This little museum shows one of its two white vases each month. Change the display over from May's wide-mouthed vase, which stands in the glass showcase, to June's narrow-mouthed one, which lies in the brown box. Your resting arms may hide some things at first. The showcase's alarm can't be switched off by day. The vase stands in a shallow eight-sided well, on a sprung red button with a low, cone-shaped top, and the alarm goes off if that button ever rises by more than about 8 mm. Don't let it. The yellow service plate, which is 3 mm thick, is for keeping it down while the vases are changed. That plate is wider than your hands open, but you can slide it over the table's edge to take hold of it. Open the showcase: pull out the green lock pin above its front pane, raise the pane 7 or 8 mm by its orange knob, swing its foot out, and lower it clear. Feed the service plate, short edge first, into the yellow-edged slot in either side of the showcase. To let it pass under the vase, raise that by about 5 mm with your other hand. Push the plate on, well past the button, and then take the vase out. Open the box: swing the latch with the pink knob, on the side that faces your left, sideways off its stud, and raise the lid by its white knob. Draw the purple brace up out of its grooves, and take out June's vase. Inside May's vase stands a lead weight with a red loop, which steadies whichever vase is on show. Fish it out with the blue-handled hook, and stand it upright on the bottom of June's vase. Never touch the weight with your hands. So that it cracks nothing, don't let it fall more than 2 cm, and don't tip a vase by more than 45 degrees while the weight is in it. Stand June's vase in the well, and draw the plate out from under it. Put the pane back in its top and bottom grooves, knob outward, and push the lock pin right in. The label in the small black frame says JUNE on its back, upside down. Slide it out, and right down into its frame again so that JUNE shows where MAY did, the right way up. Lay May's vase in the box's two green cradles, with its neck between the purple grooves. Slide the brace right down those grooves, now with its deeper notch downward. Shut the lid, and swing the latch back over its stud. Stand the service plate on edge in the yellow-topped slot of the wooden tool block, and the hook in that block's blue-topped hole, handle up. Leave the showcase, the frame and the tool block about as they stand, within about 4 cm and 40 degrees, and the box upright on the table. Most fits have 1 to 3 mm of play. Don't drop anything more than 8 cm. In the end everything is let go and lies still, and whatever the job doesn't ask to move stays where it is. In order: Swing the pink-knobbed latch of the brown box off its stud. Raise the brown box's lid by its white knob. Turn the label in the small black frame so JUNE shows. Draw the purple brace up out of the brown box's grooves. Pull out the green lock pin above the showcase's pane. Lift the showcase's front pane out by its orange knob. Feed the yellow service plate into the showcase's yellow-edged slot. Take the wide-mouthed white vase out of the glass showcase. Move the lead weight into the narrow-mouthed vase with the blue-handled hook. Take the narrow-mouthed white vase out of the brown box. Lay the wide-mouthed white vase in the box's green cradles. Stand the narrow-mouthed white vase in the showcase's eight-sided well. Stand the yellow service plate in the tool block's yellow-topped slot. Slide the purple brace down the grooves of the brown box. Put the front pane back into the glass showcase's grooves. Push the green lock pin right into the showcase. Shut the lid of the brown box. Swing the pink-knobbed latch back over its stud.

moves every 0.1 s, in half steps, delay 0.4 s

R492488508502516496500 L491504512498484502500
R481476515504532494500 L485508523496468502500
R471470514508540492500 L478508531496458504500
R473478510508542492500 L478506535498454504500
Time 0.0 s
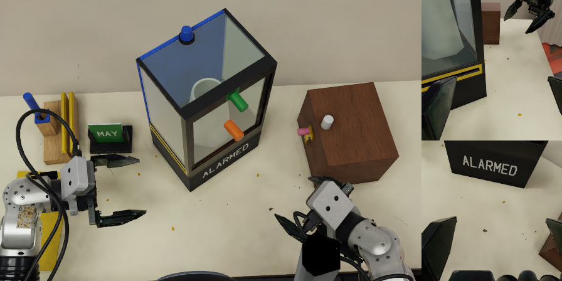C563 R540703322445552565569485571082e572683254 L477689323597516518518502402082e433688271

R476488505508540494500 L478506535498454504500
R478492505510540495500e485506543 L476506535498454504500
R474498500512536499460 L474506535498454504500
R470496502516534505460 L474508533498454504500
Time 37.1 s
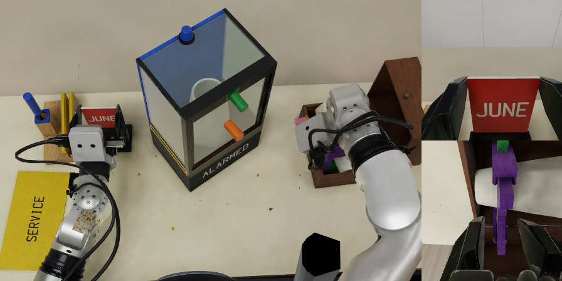C563 R572697348534594509484496599029e558645300 L456689364499497600600502501059e441694274

R500504498498500500484 L500518500
R500504500500500500493 L500516500
R500504500500500500493 L500516500
R500504500500500500493 L500516500
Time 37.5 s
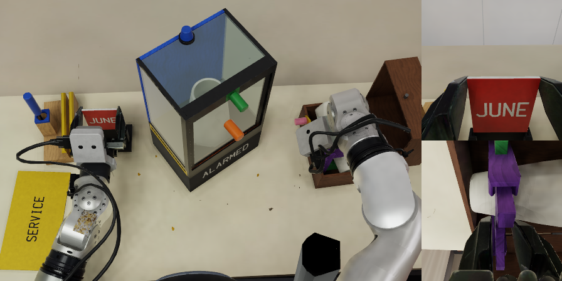C563 R573700348534594509484496599012e557647301 L456691364499498600600502501059e442694274

R500486500 L500510500
R500472500 L500506500
R500462500
R500470500
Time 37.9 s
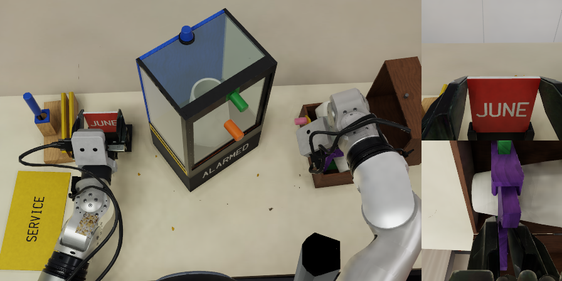C563 R573700348534594509484497599008e557647301 L456693364499499600600502501059e442694274

R498474500
R498474500
R498472500
R498476500
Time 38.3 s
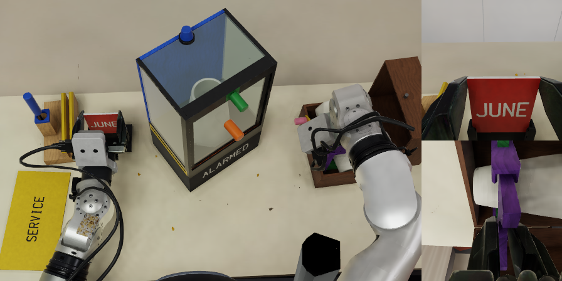C563 R573697348534594509484497599008e558646300 L456694364499498600600502501059e443695274

R498476500
R498476498
R498478498e494480498
R500484498e494482498
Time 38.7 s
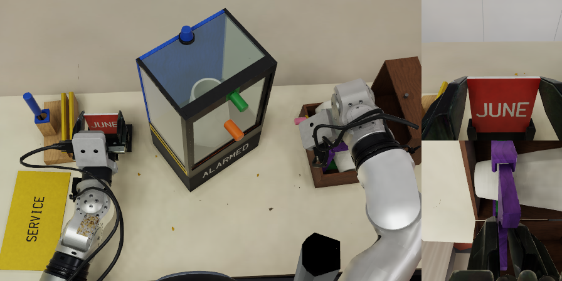C563 R573694348534594509484496599008e558644300 L456694364499499600600502501059e443695274

R500494494
R502500494
R500496498
R498494498
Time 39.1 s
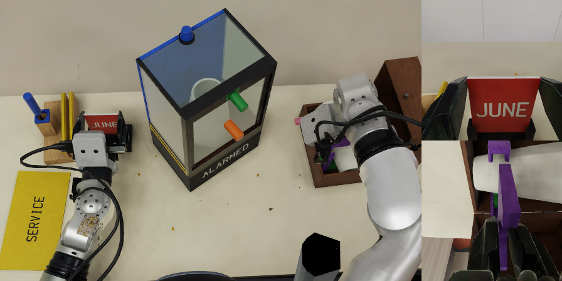C563 R573690349534594510484495599008e557642300 L456694364499499600600502501059e443695274

R498494498
R498496498
hold
hold
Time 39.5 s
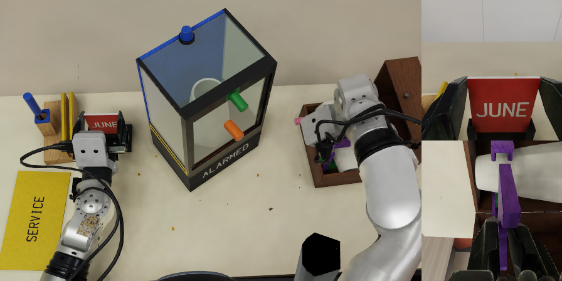C563 R573690348534594509484496599008e557641300 L456694364499499600600502501059e443695274

hold
hold
R475492485497500514493 L500508500
R450484467494498528493 L500518500
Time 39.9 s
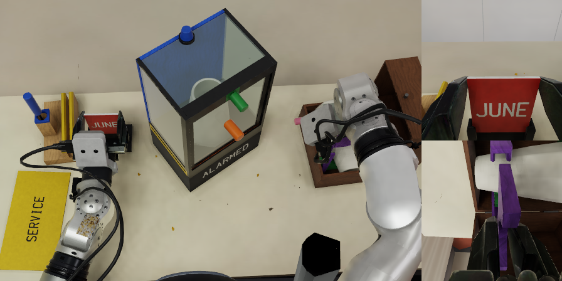C563 R573690348534594509484496599008e557641299 L456694364499499600600502501059e443695274

R444486467494496530493 L500518500
R434490464494494532493 L500520500
R428492460492496536493 L500524500
R444492469494498530493 L500520500
R440494466492496534493 L500520500
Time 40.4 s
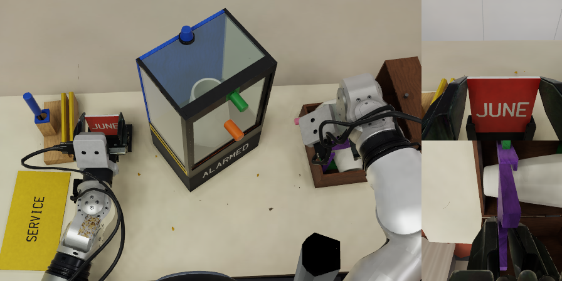C563 R569688345525596508485496599008e559639297 L456696364499499600600502501059e443695273

R434494462492496540493 L502524500
R424496456491496546493 L502520500
R420498457491496548493 L500510500
R424502460491498548493 L500500500500502500522
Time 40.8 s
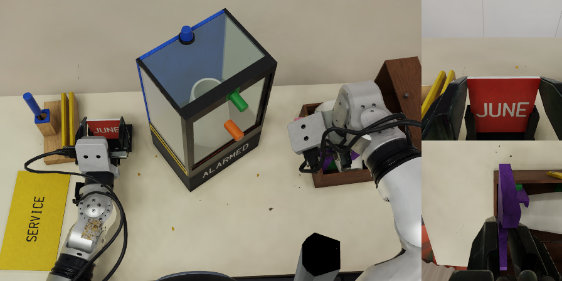C563 R561688339509600505485497599008e562637294 L456700364499499600600502501059e444696273

R428504460491498548493 L502502500500502500522
R432506464491498548493 L500502500500500500518
R432506466491496550493
R440504470493498546493 L504498470500504498500
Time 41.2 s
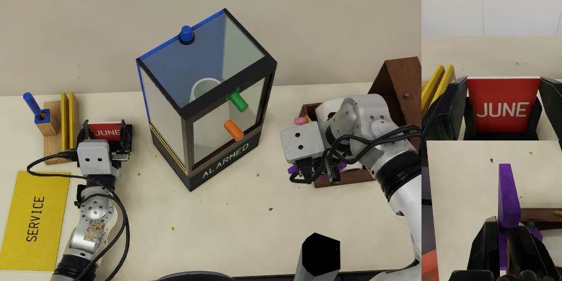C563 R551689332485599499485499599008e566637290 L456702364498498600600502502059e446697273

R445500475494498542493 L505496440500508498500
R453500481496498534493 L512486429502512498500
R451502481496498538493 L521472443506524496500
R447502477493500544493 L527468453508536494500
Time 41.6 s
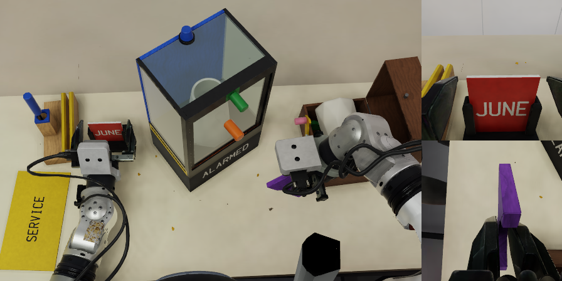C563 R539693325456590492487502599008e569639287 L456703363499499600600502501080e445697272

R443500477493500550493 L525466457508542492500
R443496481495502550493 L522466459508542492500
R441494483495502552493 L520464461508542492460
R441492485495502552493 L518466461508544492460
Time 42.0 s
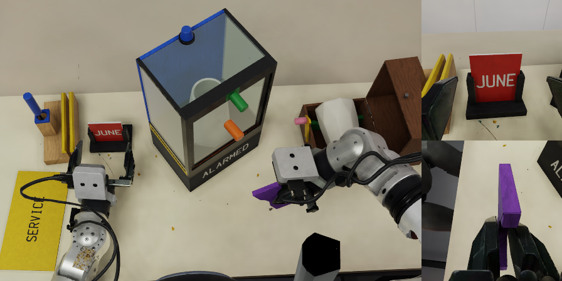C563 R531696320439578489487503599008e571642286 L458703351509499600600502491080e440696262

R441486487495502552493 L516468461506544492464
R444482491497502550493 L514468461506542492483
R446476497497504550493 L514470461506542494494
R446472499497506550493 L512472461506542494500
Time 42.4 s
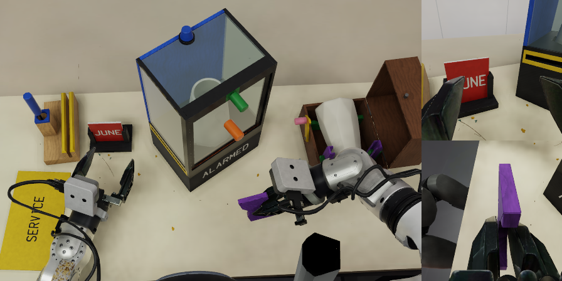C563 R522699316420558486487506599008e572647287 L463698343535496593594500465057e434693257

R444462501497506552493 L510474463506540494500
R444456503499506550493 L508474462504540494500
R440446507499504550493 L508474462504540494500
R439438511501504550493 L510472461506540494500
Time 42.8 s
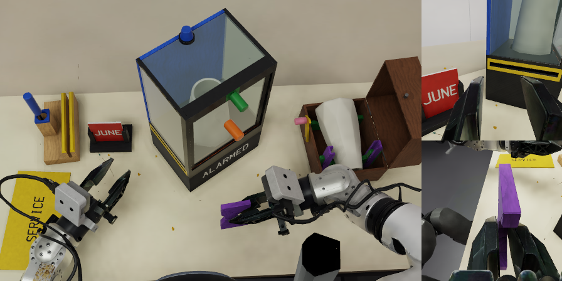C563 R510699313407532485486506599008e570654289 L468694336560491579580499439031e430689256

R441430513501504548493 L508474462506536494500
R447430513502504542493 L506476468506532496500
R455434511500504534493 L504480474504526496500
R473456508501504522493e488518503 L499486486502514498500
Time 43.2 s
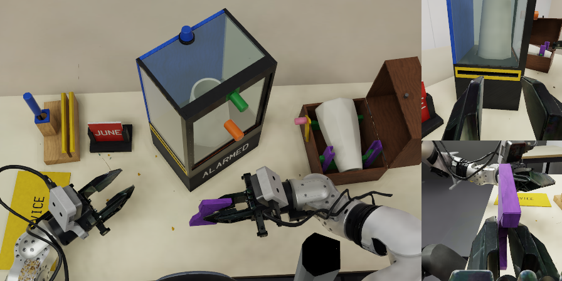C563 R498693313401505486486504599008e567661293 L471690328579488560560498420031e428686257

R490474505499502512493e498514498 L503488480502518498500
R498488500500500506493 L505484474502524498500
R498492498 L508484472502524496500
R498494498 L503488476500520498500
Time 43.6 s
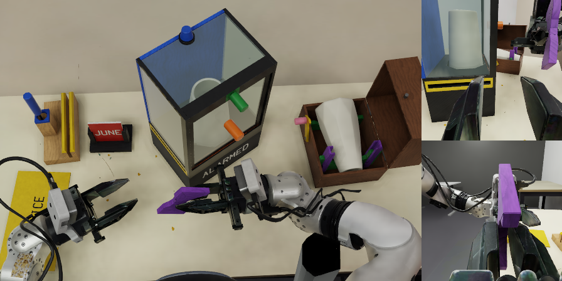C563 R488683314402484487487501599008e562666296 L473687321589484543543500410031e427685258

R498494496 L503488482500516498500
R500496496 L503488484500514498500
R500496496 L503490486502510498500
L503490486502510498500
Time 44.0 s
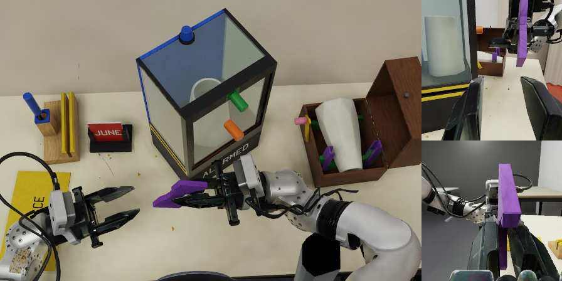C563 R487681316403480489488502599008e562667296 L475685316594483529530501405031e427684259

L503488486502510498500
L503488488502510498500
L498492494500506498500
L496494498
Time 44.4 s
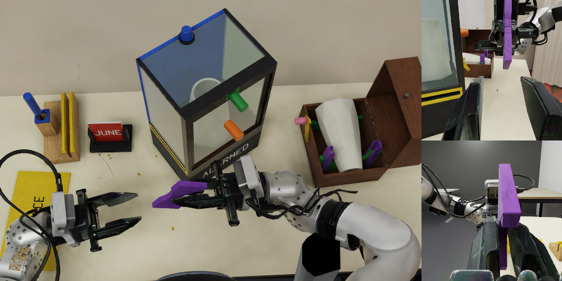C563 R486681315403480488488501599008e562667296 L477684313596482521521502402031e426684260

L496496502
L494496504
L494496504
L494496504
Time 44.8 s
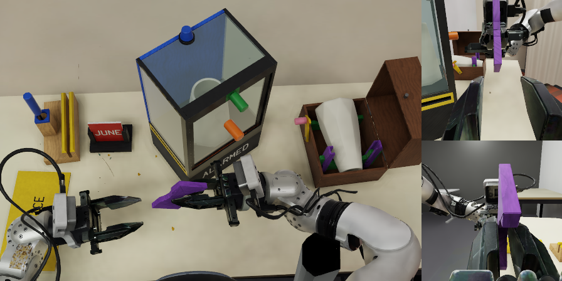C563 R486680315403479488488501599008e562667296 L477683311597482515516503401031e426684260

L496496504
L496496502
L496498502
hold
hold
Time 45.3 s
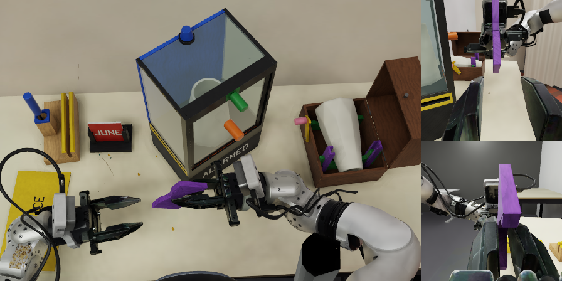C563 R487680315403479488488501599008e562667296 L477682311597481515515502401031e426683260

hold
L522496505
L544490509
L564488508498502498500
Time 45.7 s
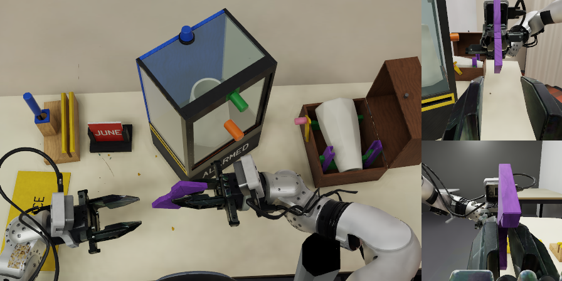C563 R487680315403479488488501599008e562667296 L477682311597481515516502401031e426683260

L568490506
L546496503
L524500499
L510502497500502502469
L508500496500504502469
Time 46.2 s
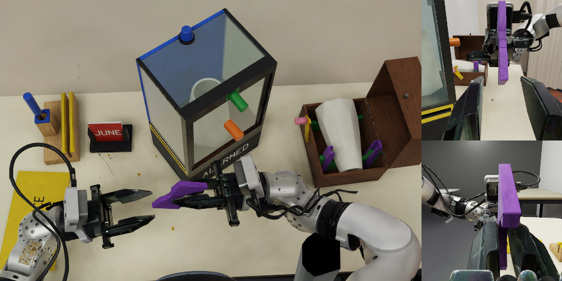C563 R487680315403479488488501599008e562667296 L483680313597480517517502402031e427684262

L508500496500504500483
L506500498500502500494
L504502498500502500494
L504502498500502500494
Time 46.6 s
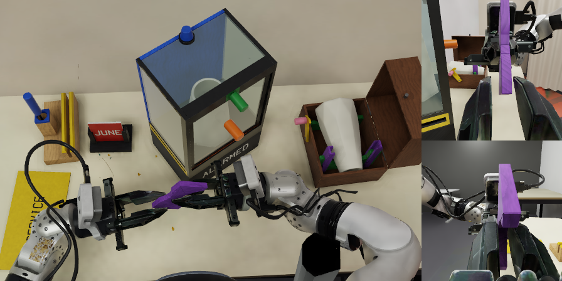C563 R487680315403479488488501599008e562667296 L487680314597480517517501401013e428685264

hold
hold
R496500498500500500529
R496500500500500500529
R498500500500500500521
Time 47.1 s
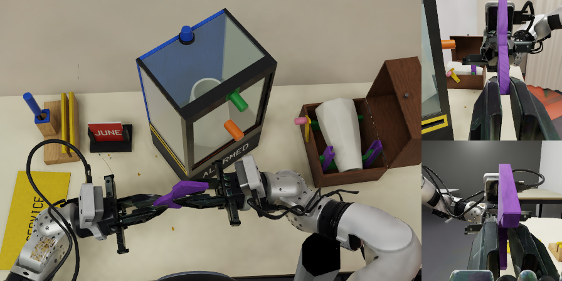C563 R487680315403479488488501599008e562667295 L487680314597480516516501401007e428685264

L498496500
hold
hold
hold
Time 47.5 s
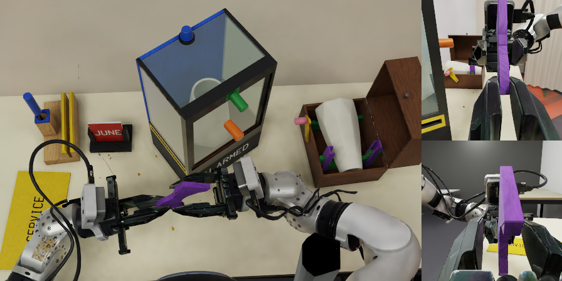C563 R486680315403479488487501599033e562667296 L488680313597480515515500401008e429686264

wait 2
R530506506500502500500
R560512509500506500500
R571512512500506502500
R551500511502520506500
R531490510502532508500
R522484505501540510500
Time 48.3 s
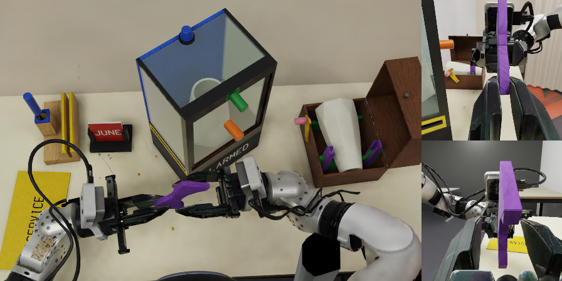C563 R489682315403480489488501599035e563667295 L488680313597480515516501401008e428685264

R518482501502538508500
R522480503502540508500
R524478503502540506500
R526476505502540506500
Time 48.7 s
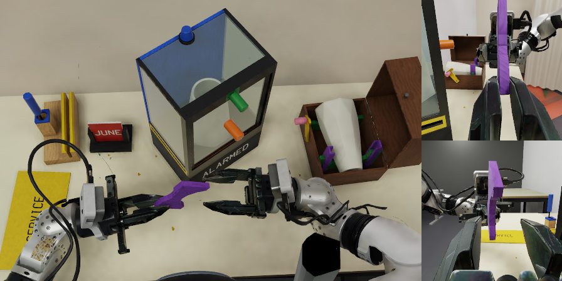C563 R498682318402479504504501600035e569666289 L488680313597480515516501401008e428685264

R524476507502540506500e520496467
R525472511502540508500e516496471
R525466515504540506500
R525460521506540504500
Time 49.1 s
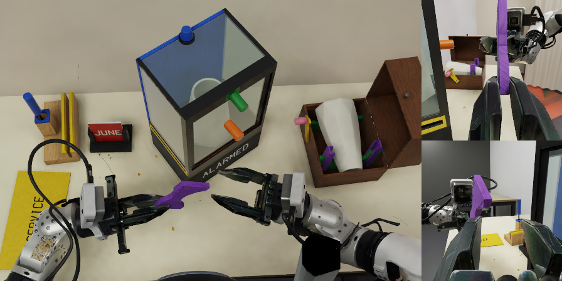C563 R503679321407476529530500595035e573664284 L488680313597480515516501401008e428685264

R525464523502540504500
R524464531500542504500
R522464533500538504500
R515474525500526502500
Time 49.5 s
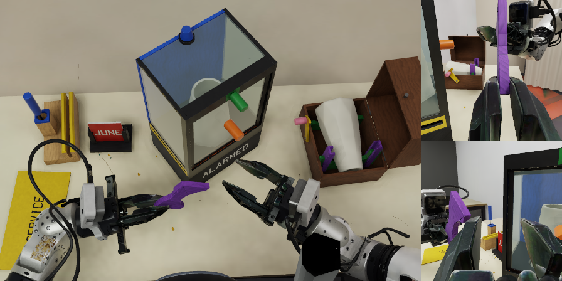C563 R508674325419473552554499584035e576662280 L488680313597480515516501401008e428685264

R509480523498518500500
R505484522498516500500
R503484522498514502500
R503488520496512502500
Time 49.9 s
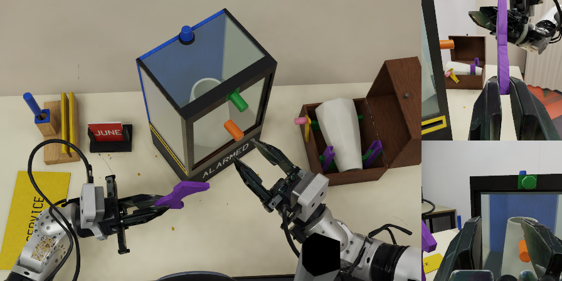C563 R513667331434470569573500569035e577659279 L488680313597480515516501401008e428685264

R503492516496508502500
R503494514496508502500
R503494514496508502500
R501492514498508500500
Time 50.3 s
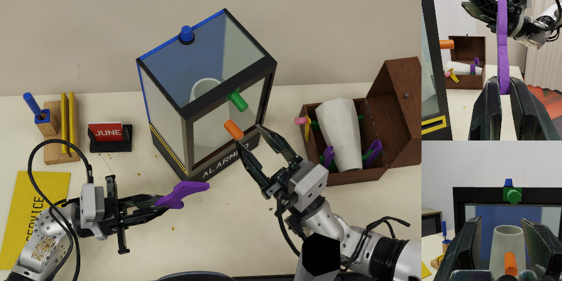C563 R513664335440470574578498562035e576658279 L488680313597480515516501401008e428685264

R501492512498506500500
R500496506
hold
hold
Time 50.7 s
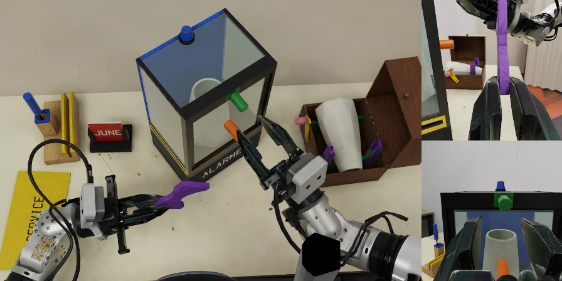C563 R514662338445471578582499557035e576657280 L488680313597480515516501401008e428685264

hold
R491496512 L516516497497494516494
R483492525 L530532494492490530494
R478490535 L545542491490492539494
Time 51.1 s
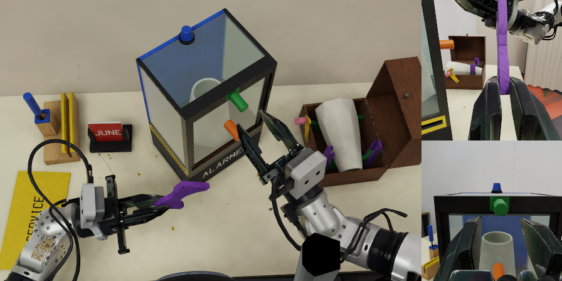C563 R514661340447471579583499556035e576657281 L488680313597480515516501401008e428685264

R480492539 L549544491488492541494
R489496525 L550544493488492541494
R499500514 L550544493486492541494
R504500504498502500465 L552544495486492541494
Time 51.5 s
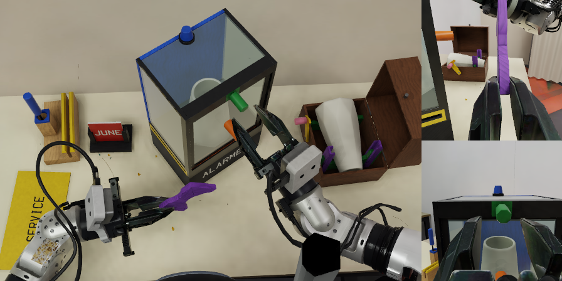C563 R512660342447471579583500556035e574657283 L491682313598491520520500402008e427684264

R502498502500502500465 L552546495485492543494
R502500502500500500479 L554548493483492543494
R500498500500500500487 L553550491481492545494
R500498500500500500487 L553556489481492545494
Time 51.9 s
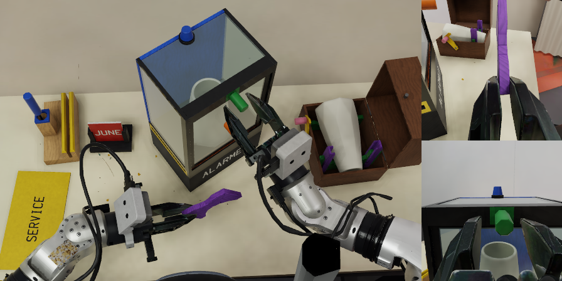C563 R510659346447472580583500556028e572658286 L499689313596516525525499403008e427681268

R502498502500502500487 L551560487481492547494
R511504485 L551564485483492547494
R522510469 L549568485483492549494
R530516458 L545572483487492543494
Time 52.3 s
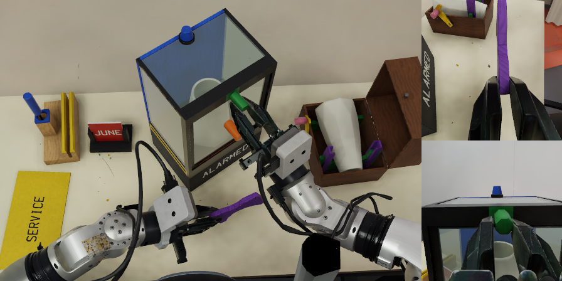C563 R510659346447472580583500555013e573658286 L509694313588540527530499405008e433681279

R531522456 L539576480490494539494
R517490475488500493490 L519566489495496526494
R501452490481498487490 L506550498499498514494
R481442515473498484490 L498528506504498506494
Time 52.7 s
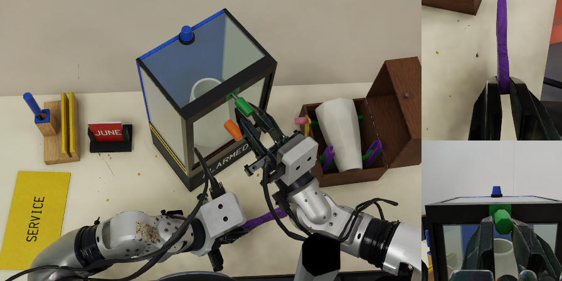C563 R512659343447471580583500555013e574657283 L520703310574562526534498406007e447684291

R470468532465498484490 L504512504
R461496552465500484490 L504502502502500502529e500490508
R460510566469502484490 L504502502500500502529e500490508
R481518553481504489490 L504500498500502500521
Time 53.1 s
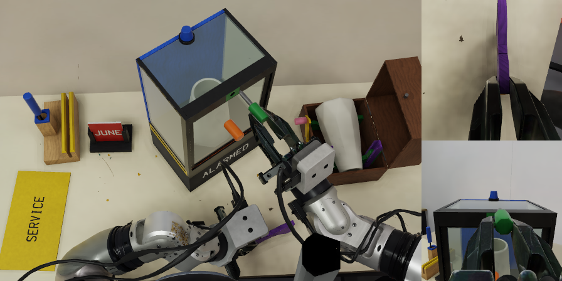C563 R516654339447477581584497554013e576650278 L523713307564572525537499407007e456686292

R498522538488506491490 L504502498
R500526526492506496490
R497520518496504498490e493518516 L476482501502498502500
R501510510e498516508 L452466497504496502500
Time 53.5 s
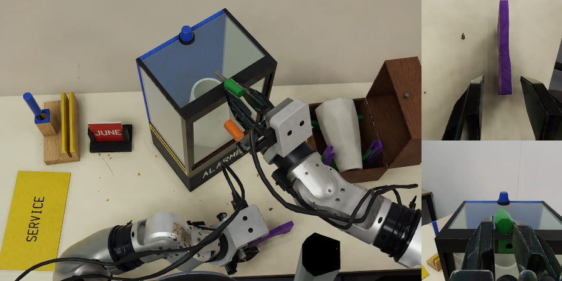C563 R508650345442495582582499558013e573646284 L523714308564573525537500407033e455686292

R506498506 L438450492
R504498504502502498525 L432466504504498504500e440466499
R502498504502502498525 L429480516504496506500e438464492
R502498504500502500519 L428490526506494508500
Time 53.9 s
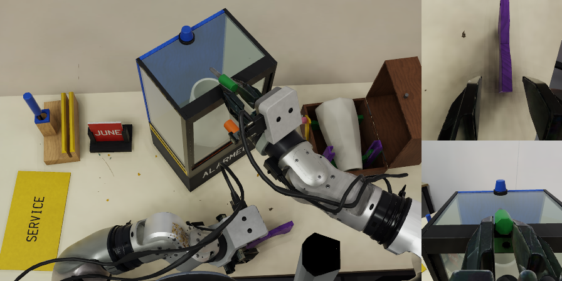C563 R507654348444501583583500556013e571647287 L521713308563573526538501407035e454685292

R502500504 L455492515504496502500
L449494521508496506500
L436496524508496508500
L420496531507492512500e445456473
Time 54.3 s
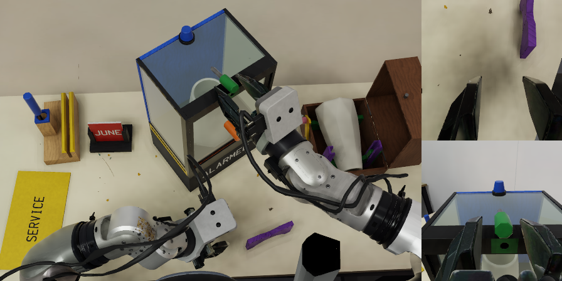C563 R507654349444501583583499556035e572648287 L508709310558575530541505409035e444680291

L447494523506494508500e461464480
R515498479504500502500 L449492521506496506471
R530498458508500504500 L441496519504498508471
R538498440512498507500 L420496527507496514483
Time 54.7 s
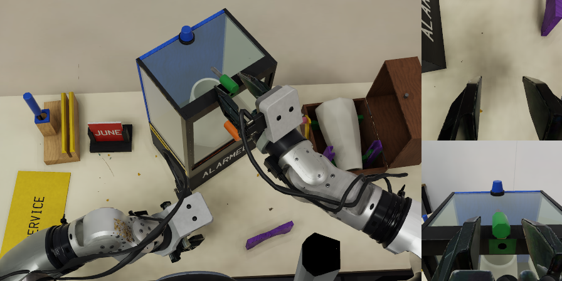C563 R507654349445501583583499555037e572648287 L497709313554577534543509410035e436676288

R517494451512494507500 L447494521506498508500
R504514464508492504500 L445494521505498510500
R500540474502494502500 L435498520503498512505
R507560476 L416498527505494516505
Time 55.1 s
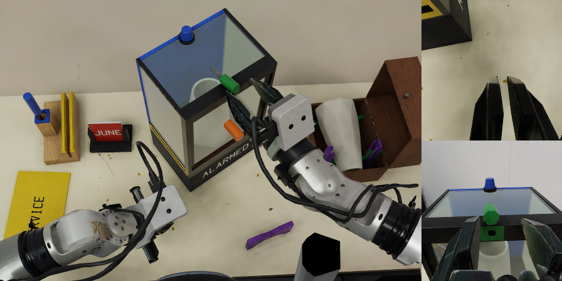C563 R513655346447499585585499553037e574648283 L486709317548580536545514412004e429670283

R503544482 L441498523505496512505
R501546488498498498500 L441498521505496512505
R498558492 L428498524505496516505
R500574494494498496500 L412498529505496520500
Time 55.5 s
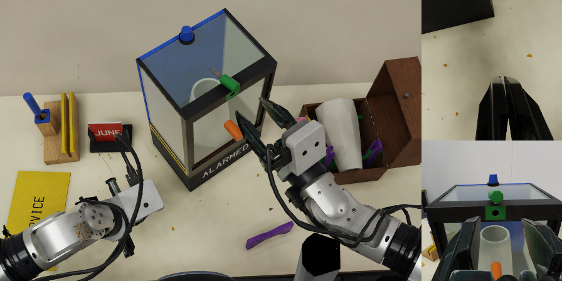C563 R515657341446495584584500554037e576647278 L477708319543582538544518412001e425665279

R502554496 L435500522503496514500
R502554494496500496500e502534498 L434498526505496516500
R502562494496500496500e500540498 L426498528507496518500
R502570494496500496500 L408500533507496522500
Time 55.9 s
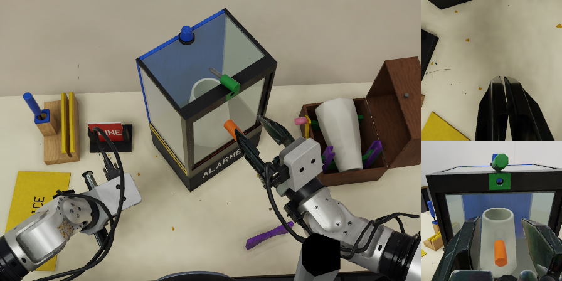C563 R515667339445496583583500555037e577652278 L464708323534585540543524413001e422660274

R500544496 L430498526507496516500
R500526494 L430500528507496518500
R498510494 L424502532507496522500
R498508494 L408504539506494526500
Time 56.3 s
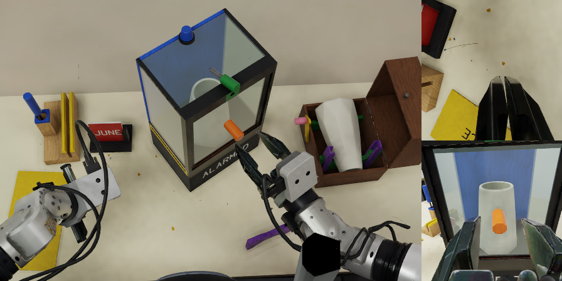C563 R516678338445500584584501555037e577658278 L453709326526587542541529414002e421657272

R498508494 L430500530507496520500
R498506494 L430502534509494521500
R496506492 L428506540509494523500
R496504494 L419508545510492527500
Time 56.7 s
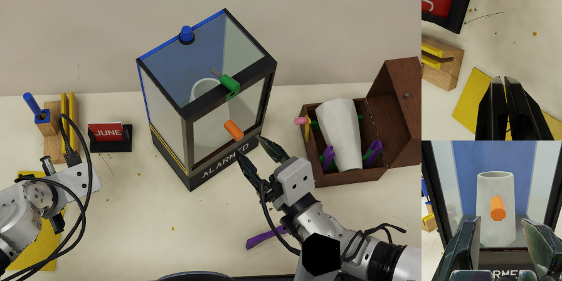C563 R516682338445500584584499555037e577661278 L442710331516588544538536415002e421657271

R496502494 L432502536509494523500
L440502533509494521500
L450504531507494516500
L454504531507492516500
